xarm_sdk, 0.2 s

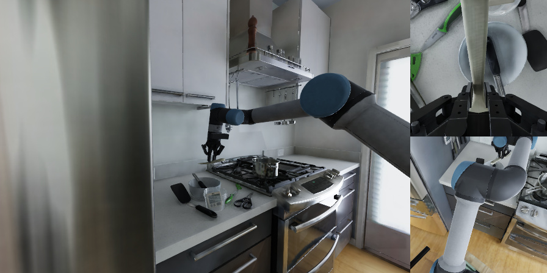R 768 381 191, 14 6 -99, -1 100 6, 17. Camera -65 718 379, 94 -34 -7, -34 -94 0
arm.set_servo_cartesian([767.5, 380.6, 191.1, 176.4, 8.1, -179.8])
arm.set_gripper_position(173)

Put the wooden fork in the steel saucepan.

arm.set_servo_cartesian([791.6, 259.1, 228.8, 176.4, 0.1, -192.9])
arm.set_gripper_position(0)
